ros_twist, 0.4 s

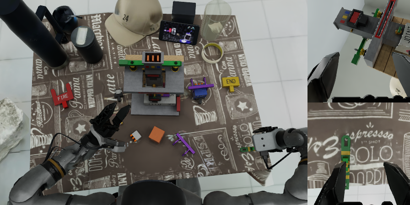R 202 -330 64, 8 32 -94, 98 15 13, 48. L 271 108 233, 65 -64 40, 15 -41 -90, 64. Camera 103 1 873, 27 2 -96, 1 -100 -2

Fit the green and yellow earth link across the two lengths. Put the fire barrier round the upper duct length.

right_twist: {linear: {x: -0.022, y: -0.021, z: -0.005}, angular: {x: -0.06, y: 0.13, z: -0.06}}
right_gripper: {position: 0.048}
left_twist: {linear: {x: 0.049, y: 0.148, z: -0.161}, angular: {x: 1.59, y: 0.29, z: 0.19}}
left_gripper: {position: 0.065}
